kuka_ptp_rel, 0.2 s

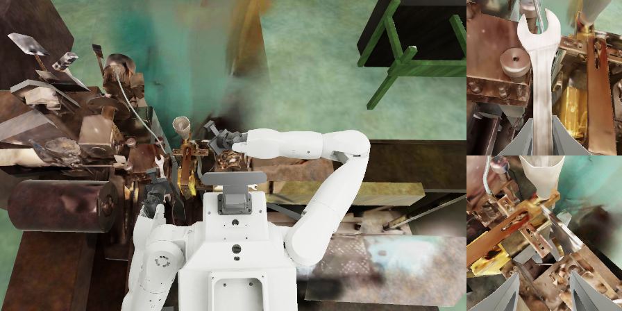R joints -90 -40 94 124 -120 -34 -45, 487 99 315, 43 52 -74, 76 -65 -1, 45. L joints -38 21 20 -150 61 54 -34, 346 333 215, 81 6 -59, 17 -98 14, 16. Camera -135 2 1397, 46 0 -89, 0 -100 0

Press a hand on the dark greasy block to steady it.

R: PTP_REL {A1 0.47, A2 -3.54, A3 -0.67, A4 1.51, A5 1.55, A6 -0.97, A7 1.52}
R: GRIP(46.1)
L: PTP_REL {A1 3.00, A2 0.72, A3 -2.96, A4 0.63, A5 2.72, A6 -0.67, A7 -5.42}
L: GRIP(0.0)
